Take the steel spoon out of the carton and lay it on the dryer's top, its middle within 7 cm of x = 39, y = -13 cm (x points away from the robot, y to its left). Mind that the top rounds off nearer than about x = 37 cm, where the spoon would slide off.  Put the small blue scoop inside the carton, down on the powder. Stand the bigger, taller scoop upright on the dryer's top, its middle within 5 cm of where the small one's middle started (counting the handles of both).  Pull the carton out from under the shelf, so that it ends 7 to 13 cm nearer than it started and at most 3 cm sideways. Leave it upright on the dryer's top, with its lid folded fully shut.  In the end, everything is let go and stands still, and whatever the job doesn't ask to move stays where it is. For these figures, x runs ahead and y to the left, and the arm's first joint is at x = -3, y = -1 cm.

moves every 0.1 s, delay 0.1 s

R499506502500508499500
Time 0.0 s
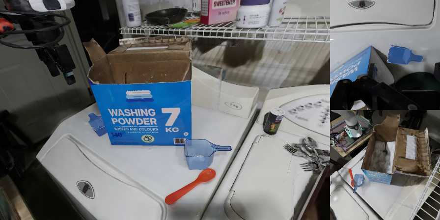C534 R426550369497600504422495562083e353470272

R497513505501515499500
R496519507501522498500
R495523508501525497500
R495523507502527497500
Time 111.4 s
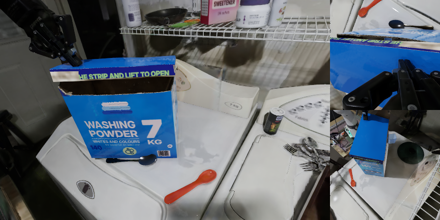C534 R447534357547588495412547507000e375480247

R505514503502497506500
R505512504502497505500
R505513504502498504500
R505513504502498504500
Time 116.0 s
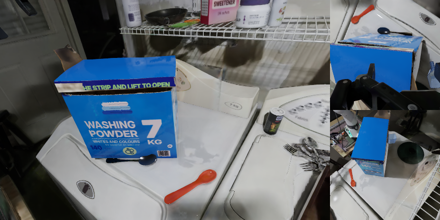C534 R431512346539592497408540506084e369486240

hold
hold
hold
hold
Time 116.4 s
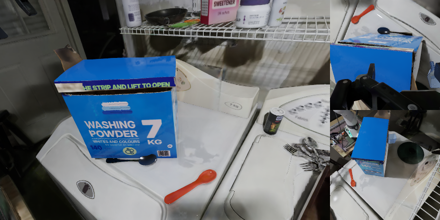C534 R431512346539592497408540506084e369486240

done
